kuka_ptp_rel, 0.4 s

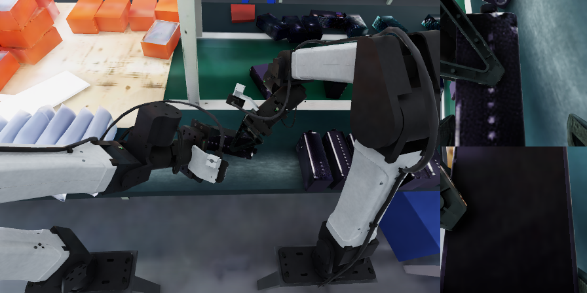R joints 11 111 76 -69 -48 -57, 273 -77 95, -31 70 -64, 77 -22 -60, 73. L joints -43 79 29 16 14 75, 246 -22 104, 43 -73 -53, -59 21 -78, 84. Camera -64 -7 563, 57 -5 -82, -4 -100 3

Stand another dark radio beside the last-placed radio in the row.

R: GRIP(31.1)
L: PTP_REL {A1 -0.47, A2 4.19, A3 1.66, A4 2.27, A5 -0.05, A6 -0.21}
L: GRIP(82.2)
